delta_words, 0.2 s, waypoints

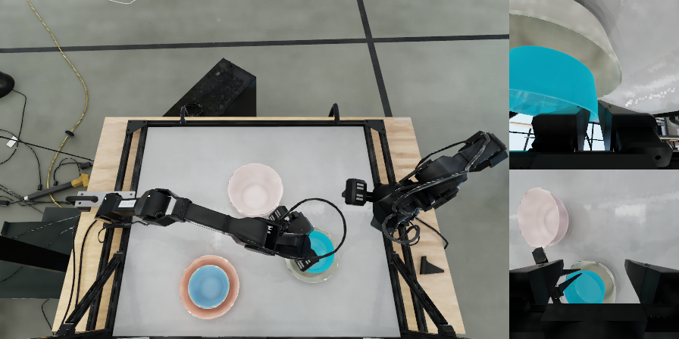R 268 763 271, -42 86 28, 90 43 1, 78. L 146 912 202, 64 71 29, -48 8 87, 8. Camera 1008, -1 91 42, 100 1 0

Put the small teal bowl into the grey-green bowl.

R right 0 open 1 L right 2 down 12 near 2 tipaway 0 close 8
